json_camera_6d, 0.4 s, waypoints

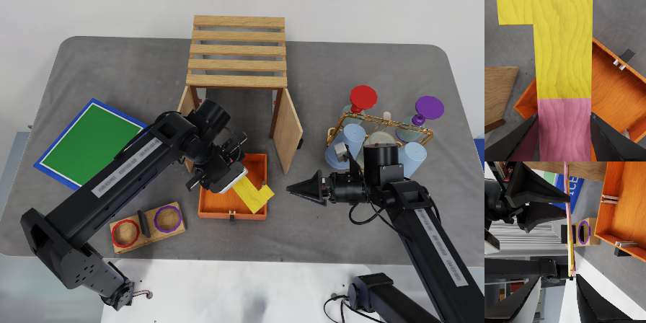R 112 64 664, -93 6 35, 35 27 90, 29. L -26 28 730, 41 37 83, -74 67 7, 42. Camera 855, 1 -40 -92
{"right": {"position": [0.112, 0.064, 0.664], "rotation": [0.044, -0.961, 0.274, 0.352, 0.271, 0.896], "gripper": 0.029}, "left": {"position": [-0.026, 0.028, 0.730], "rotation": [0.528, 0.646, -0.551, -0.741, 0.668, 0.073], "gripper": 0.042}}

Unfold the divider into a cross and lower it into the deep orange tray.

{"right": {"position": [0.112, 0.065, 0.664], "rotation": [0.040, -0.959, 0.280, 0.348, 0.276, 0.896], "gripper": 0.030}, "left": {"position": [-0.027, 0.029, 0.720], "rotation": [0.515, 0.648, -0.560, -0.740, 0.666, 0.090], "gripper": 0.020}}
